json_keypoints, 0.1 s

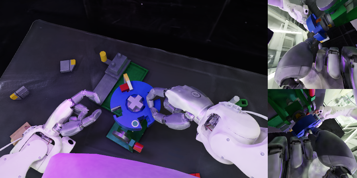R 386 9 212, -16 71 -68, -97 -23 -1, 0, tips -36 -92 189, -35 -95 191, -21 -75 99, -2 -79 92, 15 -87 82. L 366 149 189, 34 -94 5, 94 34 -4, 18, tips -43 83 195, -42 109 196, -20 75 102, 0 77 96, 19 83 84. Camera 187 3 796, 38 9 -92, 24 -97 0
{"right": {"points": [405.1, -76.7, 293.7, 395.7, 11.0, 211.7, 376.2, 6.5, 211.5], "thumb": [-35.9, -91.8, 188.8], "index": [-35.2, -94.5, 191.1], "middle": [-21.0, -75.3, 98.9], "ring": [-2.2, -78.8, 92.5], "little": [14.8, -87.0, 81.6]}, "left": {"points": [324.9, 262.0, 183.4, 383.7, 155.7, 188.3, 347.5, 142.7, 189.7], "thumb": [-43.5, 83.2, 195.0], "index": [-42.1, 109.1, 195.5], "middle": [-19.7, 74.7, 102.0], "ring": [0.4, 76.5, 95.6], "little": [18.7, 83.1, 84.4]}}

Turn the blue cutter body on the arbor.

{"right": {"points": [401.9, -77.2, 292.3, 392.7, 9.9, 209.7, 373.2, 5.4, 209.6], "thumb": [-36.0, -91.6, 189.0], "index": [-35.1, -94.3, 191.0], "little": [14.7, -87.1, 81.6]}, "left": {"points": [325.0, 262.1, 183.4, 385.0, 156.3, 188.2, 346.6, 142.5, 189.7], "thumb": [-43.2, 83.7, 194.7], "index": [-41.8, 108.4, 195.2], "middle": [-19.8, 74.8, 101.9], "ring": [0.3, 76.7, 95.5]}}
